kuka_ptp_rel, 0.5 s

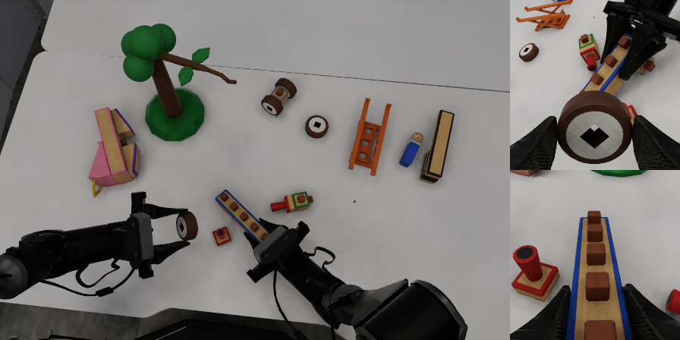R joints 44 121 -31 -6 -56 0, 280 0 48, 55 69 -47, 78 -63 0, 31. L joints -5 84 -19 78 -48 -5, 247 134 138, 41 -75 -51, -89 -21 -40, 51. Camera 108 -23 870, 34 5 -94, 15 -99 0

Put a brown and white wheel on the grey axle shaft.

R: PTP_REL {A1 -0.97, A2 0.88, A3 0.22, A4 -1.88, A5 -1.98, A6 1.76}
R: GRIP(19.4)
L: GRIP(39.9)
